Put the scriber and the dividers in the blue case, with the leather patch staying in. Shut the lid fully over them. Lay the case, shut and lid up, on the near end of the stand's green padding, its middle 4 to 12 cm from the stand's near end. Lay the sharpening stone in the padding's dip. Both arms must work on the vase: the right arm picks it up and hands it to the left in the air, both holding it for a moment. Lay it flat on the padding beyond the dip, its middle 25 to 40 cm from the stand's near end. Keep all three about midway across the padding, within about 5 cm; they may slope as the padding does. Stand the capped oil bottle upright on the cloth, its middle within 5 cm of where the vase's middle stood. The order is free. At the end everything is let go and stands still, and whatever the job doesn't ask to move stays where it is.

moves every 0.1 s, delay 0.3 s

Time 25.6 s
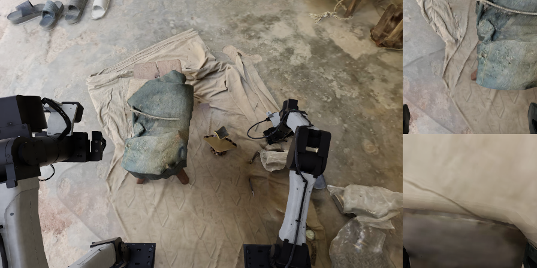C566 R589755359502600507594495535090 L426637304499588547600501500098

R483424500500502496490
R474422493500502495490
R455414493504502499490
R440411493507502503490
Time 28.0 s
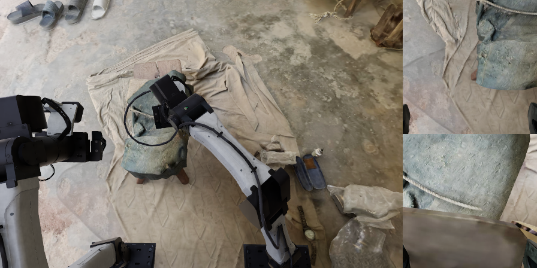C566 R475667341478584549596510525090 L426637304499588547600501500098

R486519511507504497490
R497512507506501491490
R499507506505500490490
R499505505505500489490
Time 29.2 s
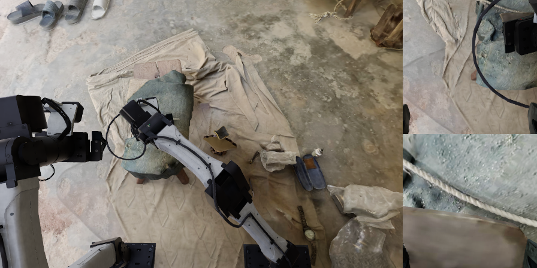C566 R458690343489584553597498524090 L426637304499588547600501500098

R503511504
R501510502
R501509502
R502509502
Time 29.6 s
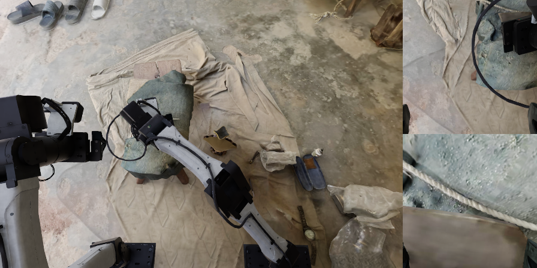C566 R458690344488583554597498525090 L426637304499588547600501500098

R502509502
R501509502
R502509502
R502509502
R502509502
R502509502
R502509502
R502509502
R502509502
R502509502498501500514
R502509502498501500509
R502509502498501500508
R502504503
R502502503
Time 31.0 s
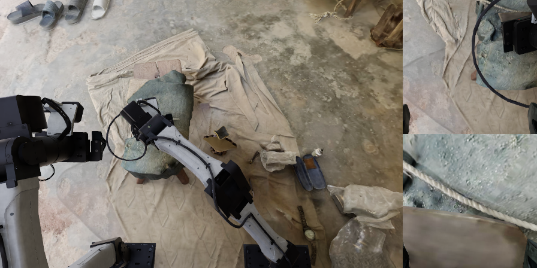C566 R458691343487584553597498525094 L426637304499588547600501500098

R502501503
R503492499
R504482495
R506466489
R508450482
R514441482502503500500
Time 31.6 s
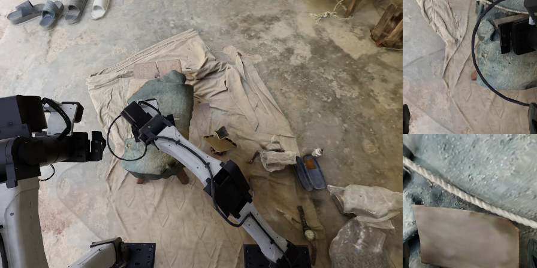C566 R458693343487584552597499525098 L426637304499588547600501500098

R516435483504503502500
R530431483507506503500
R544430484509509504500
R563437485510514503494
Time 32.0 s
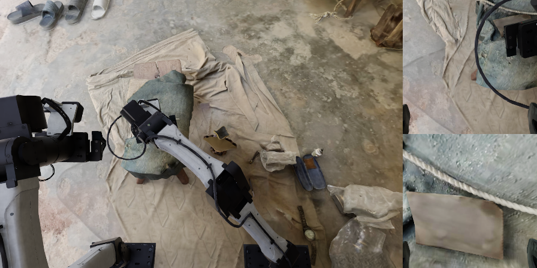C566 R461689340491587548597496524098 L426637304499588547600501500098

R572441491513518504494
R580454495514521504493
R585465497515523504500
R578480499515523504495
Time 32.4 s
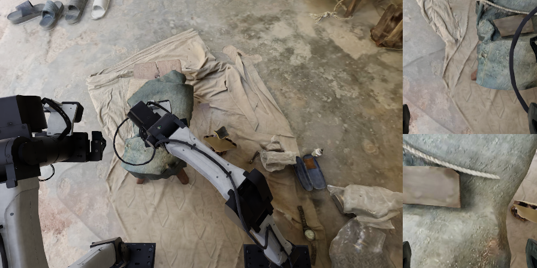C566 R475677330496588548598495517094 L426637304499588547600501500098

R570491501515522504500
R554507508515520503500
R544519512515518503500
R529532520515515503500
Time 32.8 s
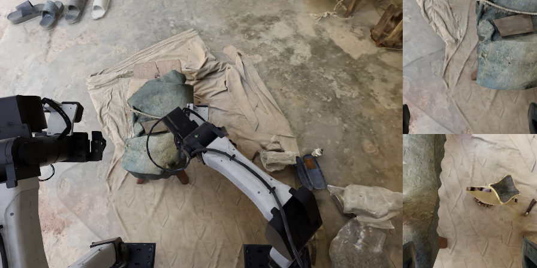C566 R502675325508586551600494496087 L426637304499588547600501500098

R519539526516514503500
R506536533516510504500
R499537535514507503500
R496527531512505503500
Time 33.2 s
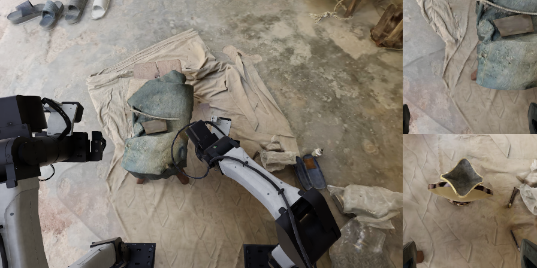C566 R517690324517584551598492480086 L426637304499588547600501500098

R496515528512503503500
R497499523512503502500
R499491517510502501500
R501487513509502500500
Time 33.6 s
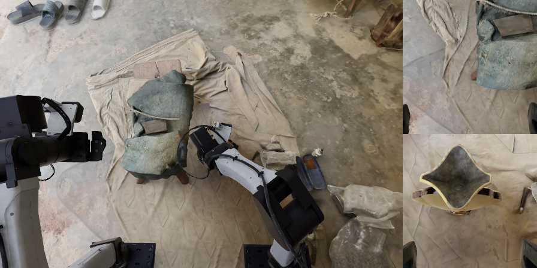C566 R518707329519583552596494474086 L426637304499588547600501500098

R503488510507502499500
R504489508506502499500
R505489507506502498500
R505489507506502498500
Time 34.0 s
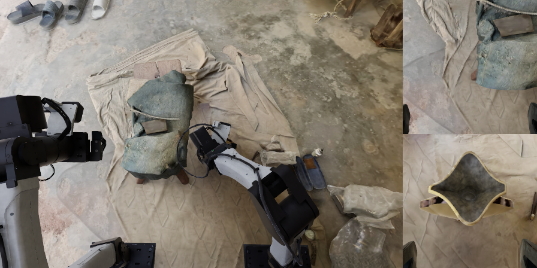C566 R516709332517581556596498473086 L426637304499588547600501500098

R504489507506502498500
R504489507506502498500
R505489507506502498500
R505489507506502498500
R505489507506502498500
R505489507505502498500
R505489507505502498500
R504490506505502498500
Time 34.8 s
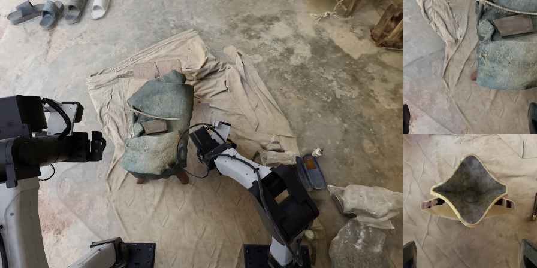C566 R516709333517581556596499473086 L426637304499588547600501500098

R503490506505501498500
R503490505504501499500
R502490505504501499500
R503491505504501499500
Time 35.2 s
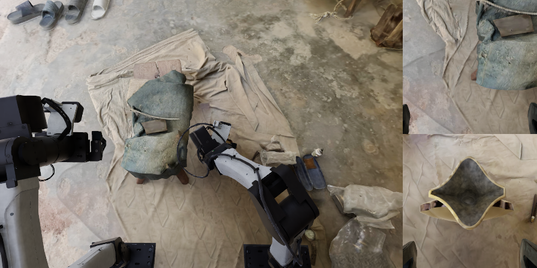C566 R517708333518580557596498473086 L426637304499588547600501500098

R503491505504501499500
R502491505504501499500
R503491505504501499500
R503491504504501499500
R503491504504501499500
R503491504504501499500
R502490505504501499500
R502490505504501499500
R500495516505500500500
R499501527506500501500
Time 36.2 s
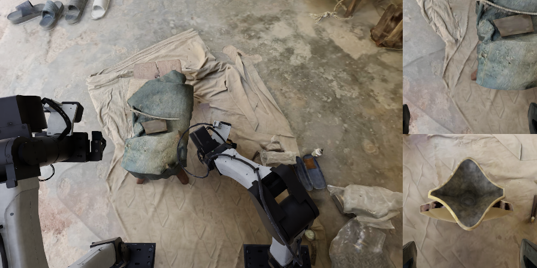C566 R517708333518580557596498473086 L426637304499588547600501500098

R501508533506500501500
R501512534506499501500
R500510532506498501500
R498509531505498502500
R496505528505498502500
